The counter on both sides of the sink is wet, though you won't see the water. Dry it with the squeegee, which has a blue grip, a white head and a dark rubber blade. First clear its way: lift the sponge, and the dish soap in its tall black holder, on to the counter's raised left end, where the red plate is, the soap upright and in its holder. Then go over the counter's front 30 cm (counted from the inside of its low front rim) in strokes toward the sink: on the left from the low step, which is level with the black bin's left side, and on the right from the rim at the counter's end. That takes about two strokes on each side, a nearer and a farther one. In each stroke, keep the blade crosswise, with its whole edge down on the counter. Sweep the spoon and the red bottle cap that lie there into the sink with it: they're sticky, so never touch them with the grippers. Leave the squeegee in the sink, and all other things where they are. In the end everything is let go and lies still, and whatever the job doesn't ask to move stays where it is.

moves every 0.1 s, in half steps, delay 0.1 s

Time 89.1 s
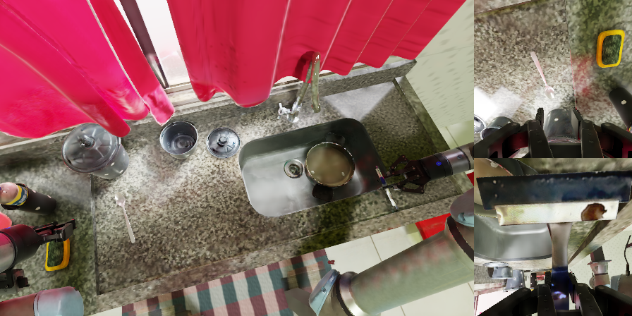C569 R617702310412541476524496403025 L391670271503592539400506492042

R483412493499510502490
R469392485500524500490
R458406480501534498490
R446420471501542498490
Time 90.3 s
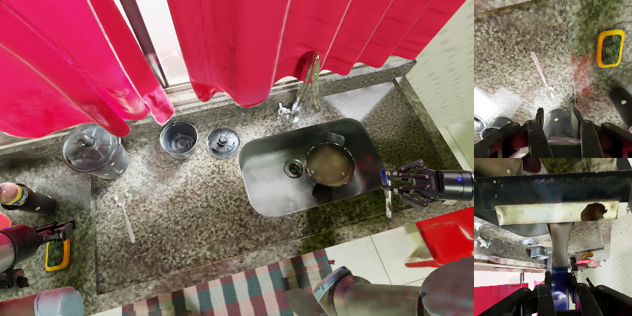C569 R600670301410541516481496402025 L391670271503592539400506492042

L514496518501506498500
L554484568508518494500
L621466638516538488500
L698450697525558482500
L649464641518544486500
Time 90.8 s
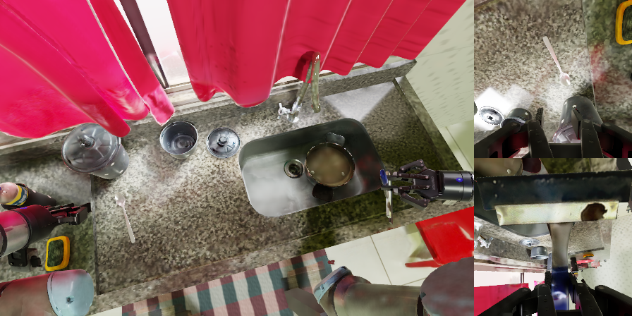C569 R600670301410541516481496402025 L410665292518588544402513514042

L696462649522552481500
L773456664527568476500
L746462642524560479500
L779466609525566478500
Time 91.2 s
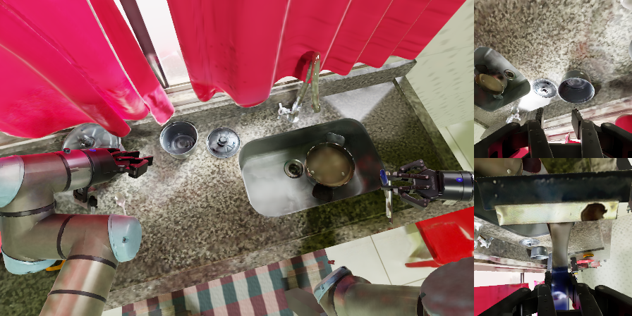C569 R600670301410541516481496402025 L454657320546576545417520552042

L846466584531578471500
L808472570526570474500
L806484517524568473500
L838488476527576468500
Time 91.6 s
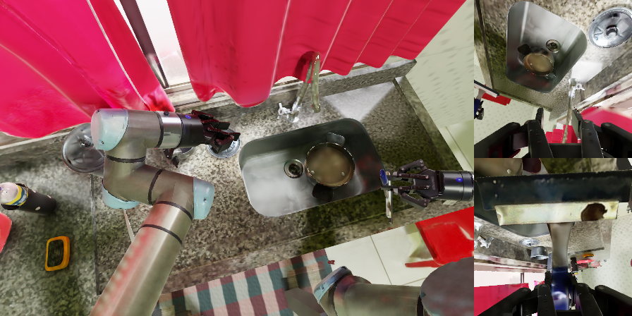C569 R600670301410541516481496402025 L502652331572562532447520582042

L799492474524566473500
L759506436519560474500
L753510406520562472500
L722510414517554476500
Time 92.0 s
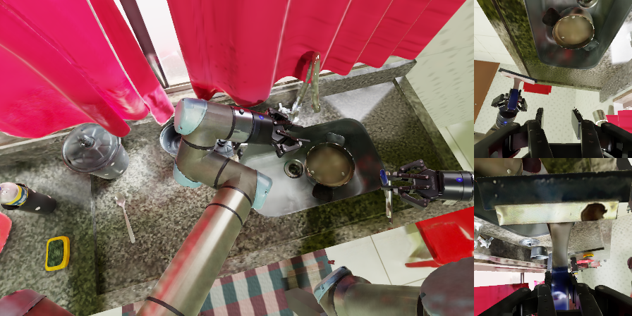C569 R600670301410541516481496402025 L562652321591542501494511599042

L664514411511544480500
L632514415511536482500
L633514413511536482500
L553508462504516493500
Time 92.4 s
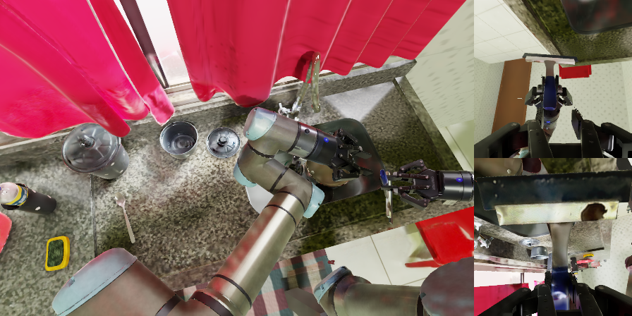C569 R600670301410541516481496402025 L590655304593532480520503598042

L512502493
hold
hold
hold
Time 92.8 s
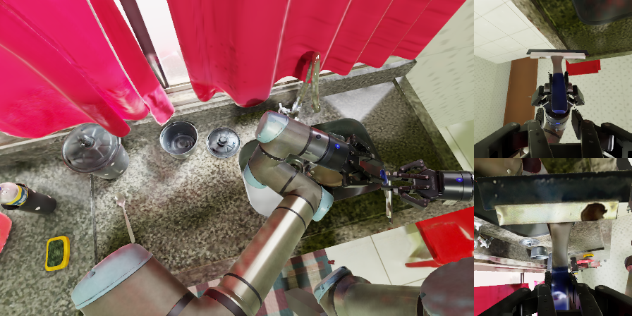C569 R600670301410541516481496402025 L591655303592531478522503597042

R483484502
R465466505
R452454508
R452454508
R472470505
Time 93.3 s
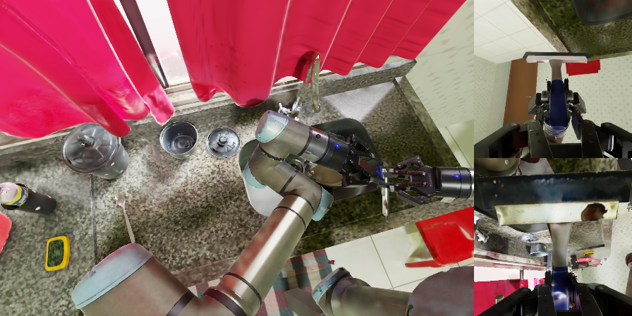C569 R593664302410541516480496402025 L591655303592531478522503597042

R487486503
hold
hold
hold
L500500500500500500460
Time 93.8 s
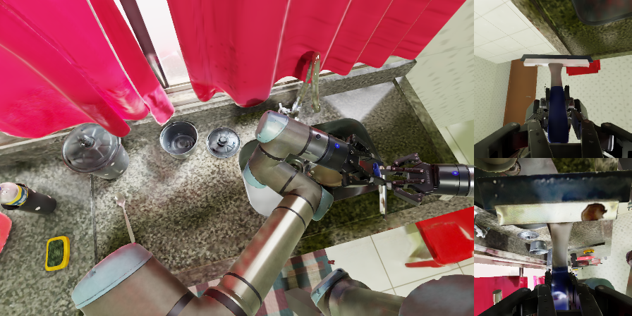C569 R591662303410541516480496402025 L591655303592531478522503597042

L500500500500500500460
L500500500500500500460
L500500500500498500473
L500500500500498500473
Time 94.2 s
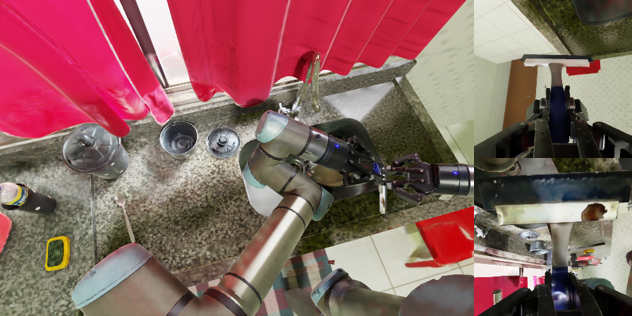C569 R591662303410541516481496402025 L591655303592531478522503597027

L500500500500500500473
hold
hold
hold
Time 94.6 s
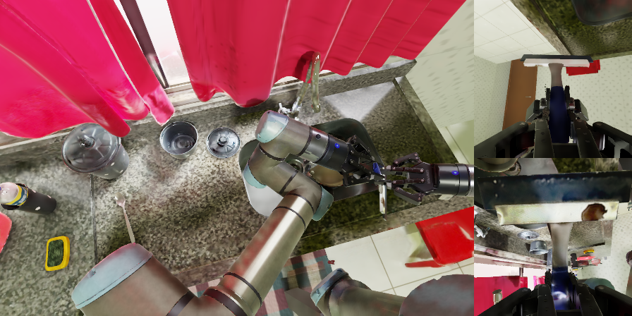C569 R591662303410541516481496402025 L591655303592531478522503598027

hold
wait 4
R501500498500500500520
R501500498500500500520
R500500500500500500520
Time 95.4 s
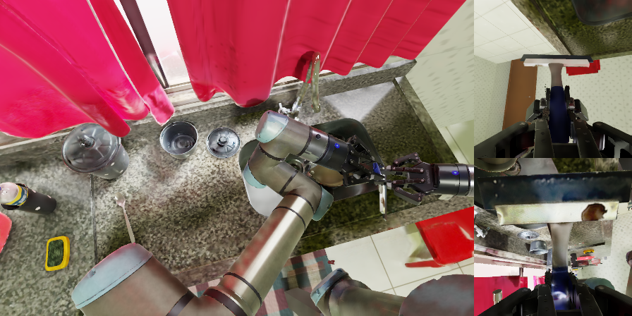C569 R591662303410541516481496402032 L591655303592531478522503598027

R500500500500500500513
hold
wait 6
R521482497
R543464493
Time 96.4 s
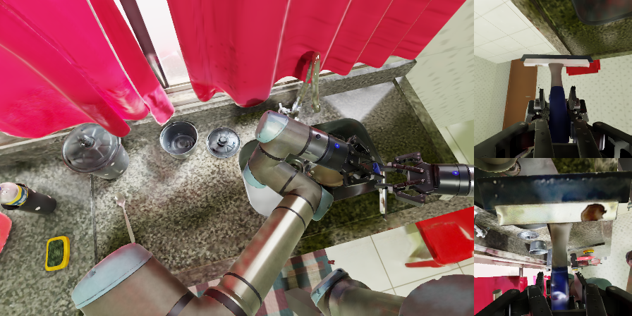C569 R592661303410541516481496402045 L591655303592531478522503598027

R573436488
R585422485
R595412484
R595410484
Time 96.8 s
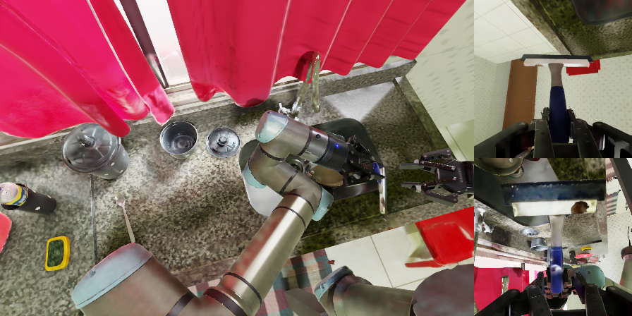C569 R606648300410541516481496402045 L591655303592531478522503598027

R561444489
R526476497
hold
hold
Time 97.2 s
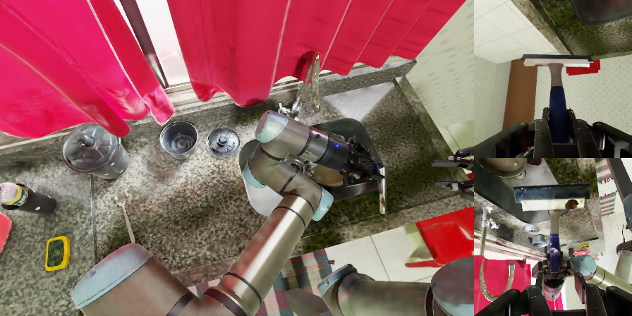C569 R614641299410541516481496402045 L591655303592531478522503598027

hold
L484500504501498502490
L443498514502492509490
L380496522503486519490
L321498519503480528490
L277510499501480533490
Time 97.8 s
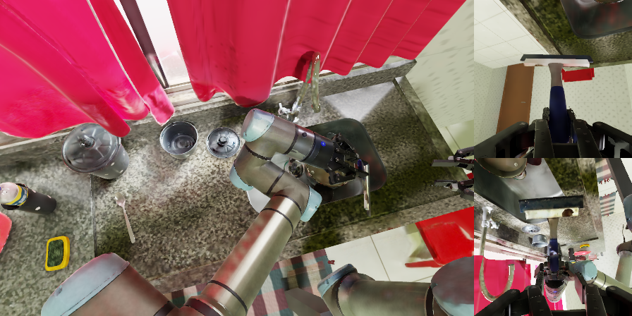C569 R614641299410541516481496402045 L573656306590541485515504599027

L254526468500482537490
L253536439498488537490
L276544418495492534490
L321540417495496526490
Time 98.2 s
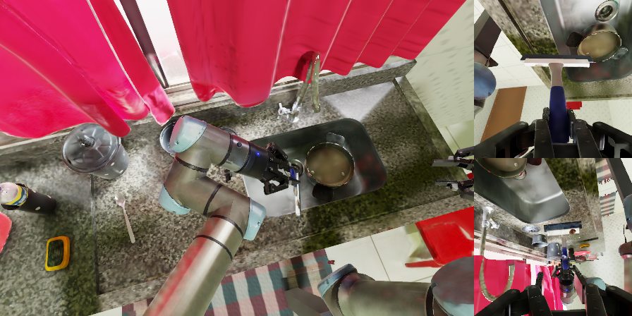C569 R614641299410541516481496402045 L529662297579561492504508600027

L384528438496498515490
L450510470500500506490
L487500493
hold
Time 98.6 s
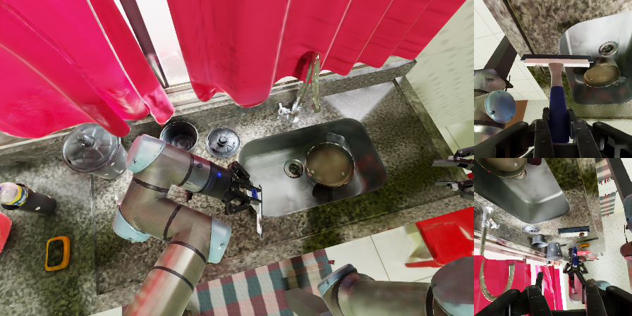C569 R614641299410541516481496402045 L515666290575566492503510599027

hold
hold
L477504510501496504490
L410524536505488514490
L311548564509480529490
